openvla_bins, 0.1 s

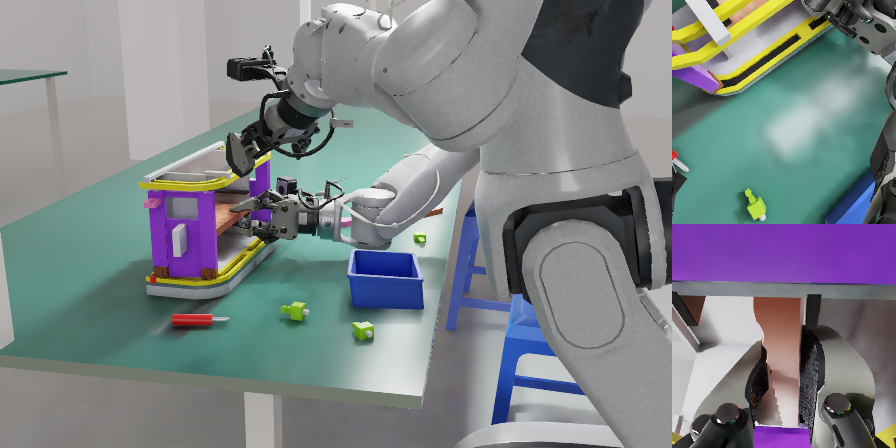R -178 -15 1322, -100 -4 -7, -6 96 28, 16. L -108 -97 1144, -46 51 73, 76 -19 62, 102. Camera 452, 0 -96 -29

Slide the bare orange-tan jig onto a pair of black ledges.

128 128 128 128 128 128 65 128 128 128 128 128 128 215
